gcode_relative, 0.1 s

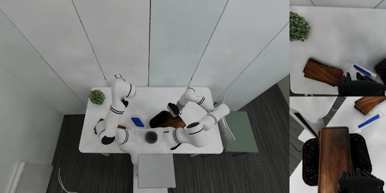R 213 -170 181, -15 24 -96, 86 51 0, 19. L 273 198 260, -9 0 -100, 1 -100 0, 18. Camera -186 23 1305, 46 1 -89, -1 -100 -2

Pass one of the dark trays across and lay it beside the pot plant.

T1 G91 G1 X0.9 Y0.1 Z-4.4 A0.0 B0.0 C0.0 S17.9
T2 G91 G1 X1.7 Y-4.9 Z0.0 A0.3 B-0.8 C-1.9 S18.0
